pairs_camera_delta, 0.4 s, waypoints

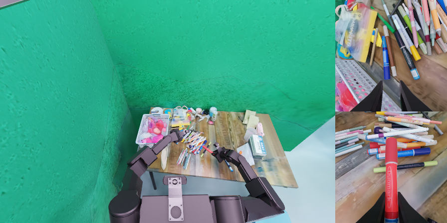R 346 318 1169, -46 13 88, 71 -54 46, 16. L 84 191 1255, 22 8 97, 36 92 -16, 23. Camera 1171, -3 -69 -73

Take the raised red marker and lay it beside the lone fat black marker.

R: position x=+52 y=+58 z=-18 rotation rx=+0.1 ry=+14.1 rz=+15.8 grip=-16 | L: position x=-22 y=+16 z=+87 rotation rx=-7.5 ry=-5.9 rz=-11.9 grip=-1
